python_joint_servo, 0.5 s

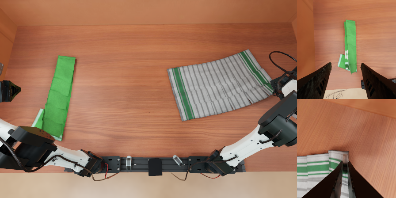R joints -43 118 78 -19 9 24, 340 -606 52, 26 -46 -85, -93 -36 -9, 12. L joints 55 105 119 -90 23 57, 257 513 288, 45 -4 -89, -7 -100 1, 62. Camera 12 12 890, 32 1 -95, 0 -100 -1
right.servo_j([-0.747, 2.066, 1.365, -0.339, 0.156, 0.423])
right.gripper.move(0.012)
left.servo_j([0.954, 1.834, 2.072, -1.578, 0.401, 0.998])
left.gripper.move(0.062)

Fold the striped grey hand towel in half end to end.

right.servo_j([-0.805, 2.167, 1.437, -0.336, 0.097, 0.391])
right.gripper.move(0.000)
